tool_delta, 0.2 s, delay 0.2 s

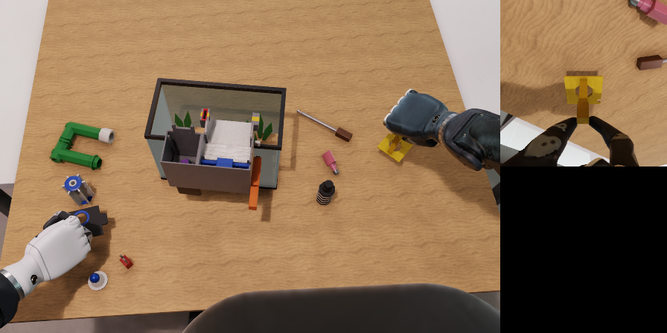R 288 768 459, 23 94 27, -75 -1 67, 10, tips 11 99 172, 12 132 180, -3 97 122, -22 100 124, -41 101 123. L -327 809 285, -28 63 72, 95 8 31, 12, tips -10 101 173, -10 135 185, 4 98 123, 23 100 124, 41 103 123. Camera 886, 0 89 45, 100 0 0

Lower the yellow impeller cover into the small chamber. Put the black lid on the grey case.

R500500500500500500490t500500500l500500500 L526523448499501507488i500500500l500500500
